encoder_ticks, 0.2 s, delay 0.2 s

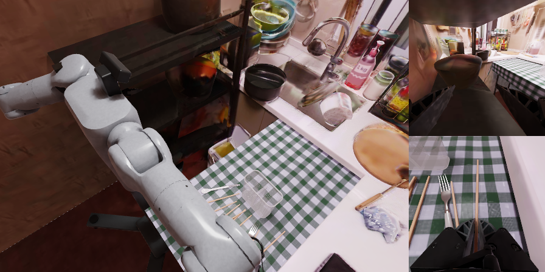R joints -92 9 10 -94 96 -22 5, 173 -522 13, 50 -2 -87, -4 -100 0, 5. L joints 160 -58 -135 -108 -50 -14 -45, 250 406 210, 90 -36 -26, -37 -93 0, 83. Camera -65 -520 966, 39 48 -79, 78 -63 0
1006,2151,2159,973,3137,1800,2101,5,3867,1391,508,823,1482,1885,1536,83

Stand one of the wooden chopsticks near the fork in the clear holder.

1010,2261,2154,882,3162,1799,2122,0,3867,1391,508,823,1482,1885,1536,83
